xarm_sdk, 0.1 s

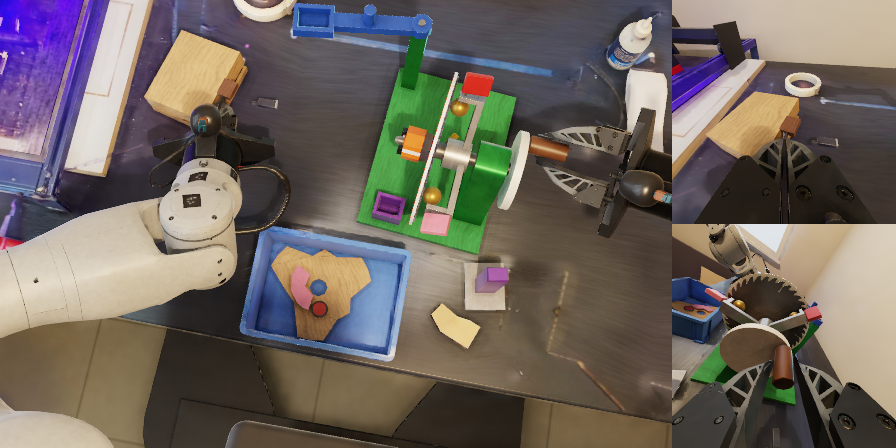R 454 -185 159, 27 90 -33, 87 -8 49, 30. L 480 224 54, 81 17 -56, 20 -98 -1, 0. Camera 107 1 1068, 23 4 -97, 18 -98 0
right.set_servo_cartesian([454.2, -184.8, 158.8, 123.5, -53.7, 135.1])
right.set_gripper_position(311)
left.set_servo_cartesian([479.6, 224.0, 54.4, -179.1, -55.8, 10.6])
left.set_gripper_position(0)

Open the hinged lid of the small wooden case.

right.set_servo_cartesian([454.3, -184.7, 158.9, 123.7, -53.6, 134.9])
right.set_gripper_position(310)
left.set_servo_cartesian([491.3, 241.3, 91.1, -180.2, -52.7, 14.0])
